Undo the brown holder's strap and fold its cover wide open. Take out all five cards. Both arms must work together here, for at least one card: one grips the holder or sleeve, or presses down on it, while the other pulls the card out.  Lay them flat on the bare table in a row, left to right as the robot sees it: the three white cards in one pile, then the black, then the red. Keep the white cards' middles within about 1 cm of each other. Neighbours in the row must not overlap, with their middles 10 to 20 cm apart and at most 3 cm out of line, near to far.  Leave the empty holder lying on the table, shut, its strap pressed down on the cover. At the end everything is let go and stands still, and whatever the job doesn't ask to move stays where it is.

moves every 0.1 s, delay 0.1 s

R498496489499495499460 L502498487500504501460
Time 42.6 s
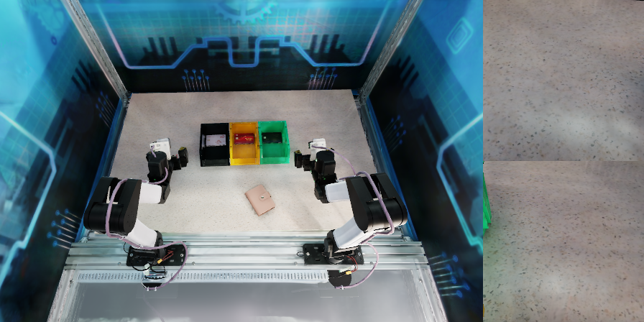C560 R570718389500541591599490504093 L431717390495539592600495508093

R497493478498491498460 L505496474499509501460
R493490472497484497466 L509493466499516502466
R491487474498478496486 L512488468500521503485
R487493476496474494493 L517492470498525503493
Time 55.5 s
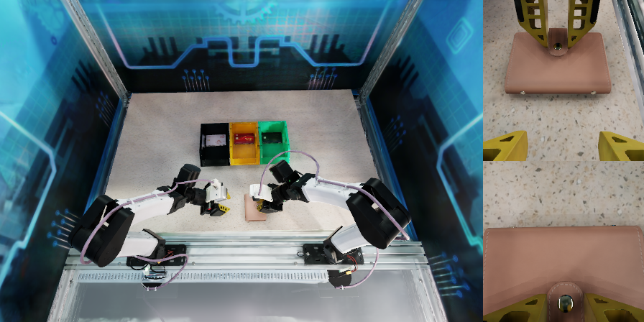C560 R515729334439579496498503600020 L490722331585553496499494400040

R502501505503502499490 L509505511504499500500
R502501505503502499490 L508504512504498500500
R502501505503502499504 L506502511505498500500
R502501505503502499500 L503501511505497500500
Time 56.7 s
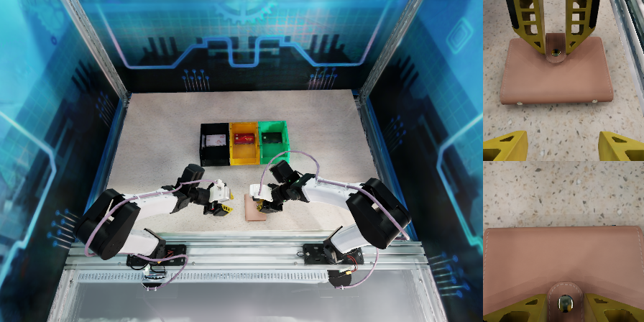C560 R515729334438579496498503600020 L492722332585552495497495400040

R502501505503502499500 L501504509503497501500
R502501505503502499490 L500503508503497501500
R502501505503502499490 L500502508503497500500
R502500505503502499504 L500502507503497500500
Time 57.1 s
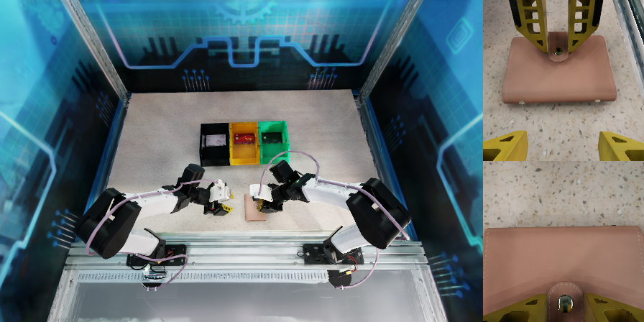C560 R515729334438579496498503600020 L493723333585552496498496400040

R502500505503502499500 L500502507502497500500
R502501505503502499490 L500503506502497501500
R502501505503502499490 L500503505502498501500
R502501505503502499504 L499503505502498501500
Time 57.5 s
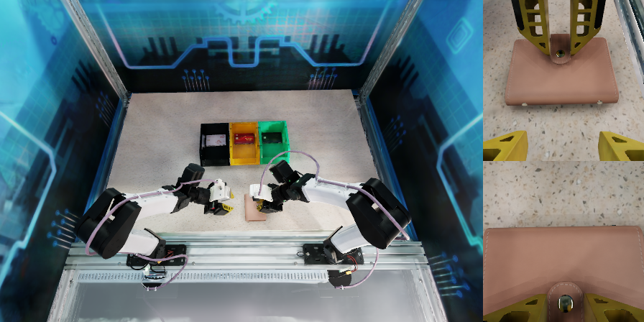C560 R515729334438579496498503600020 L493722333585552496498496400040

R502501504503502499500 L500503505
R502501505503502499490 L500503505
R502500505503502499490 L500503505
R502500505503502499504 L500503505
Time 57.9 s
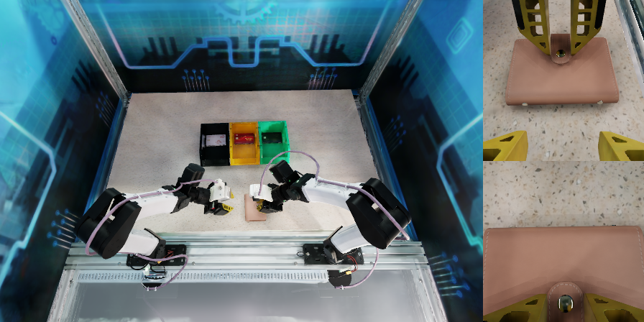C560 R515729334438579496498503600020 L493722333585552496498496400040

R502500505503502499500 L500503505
R502500505503502499490 L500503505
R502501505503502499490 L500502504
R502501505503502499504 L500501502
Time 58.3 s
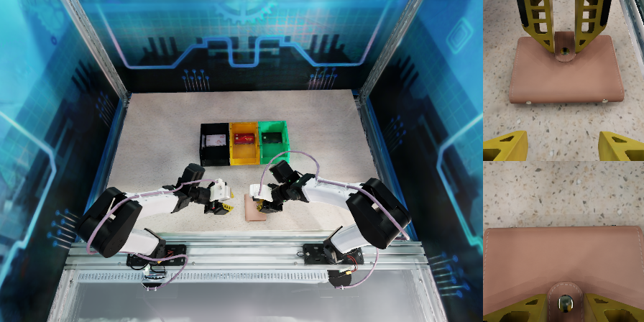C560 R515729334438579496498503600020 L493723334585553498499497400040

R502500504503502499500
R501500504502502499490
R501500504
R501500504502502499504 L509501500501499498500
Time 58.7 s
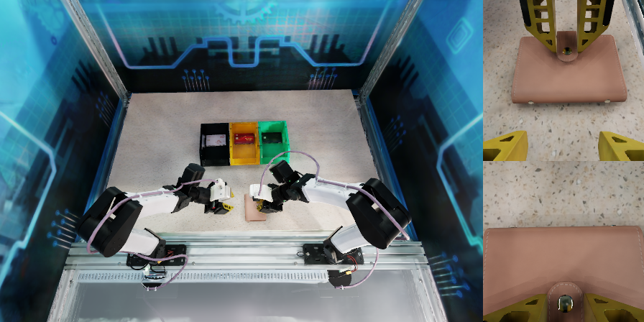C560 R515729334438579496498503600020 L493723334585553498499498400040

R501500504 L520502500502499496500
R501500504 L527503499502498494500
R501500504502502499490 L528503500502497493500
R501500504 L519501503502496494500
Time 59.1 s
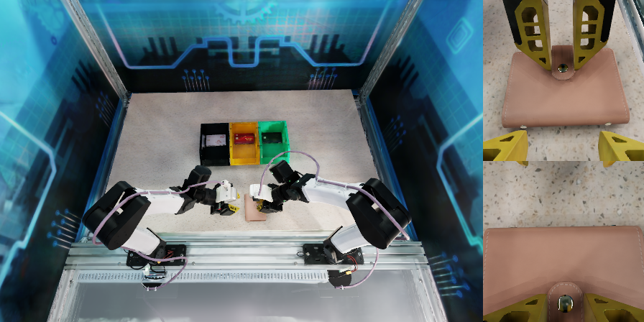C560 R515729334438579496498503600020 L501724333587550498498499400040

R501500504502502499504 L515500504503496494500
R501500504 L513499504503496495500
R501500504 L513501501502497495500
R501500504502502499490 L511502500501497496500
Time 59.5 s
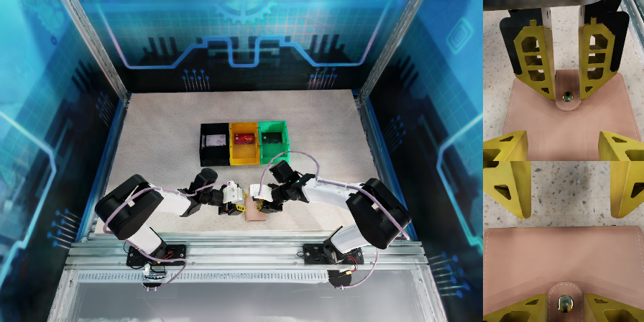C560 R515729334438579496498503600020 L507724334589545500499502400040

R501500504 L506501501501497497500
R501500504502501499504 L501503501500498499500
R501500504 L498507500
R501500504502501499490 L497510499498498502500
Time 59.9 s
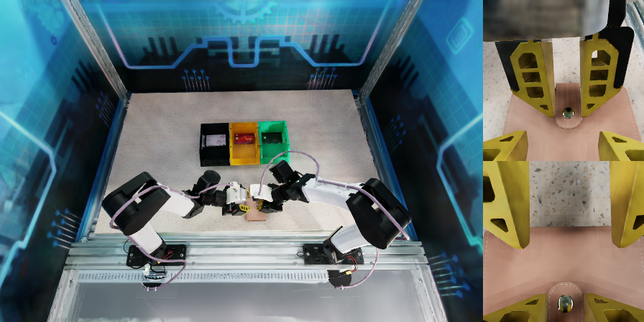C560 R515729334438579496498503600020 L509724334590543501500502400040

R501500504 L496512498498498502500
R501500504502501499504 L495511497497499503500
R501500504 L495510497498499502500
R501500503 L496508497
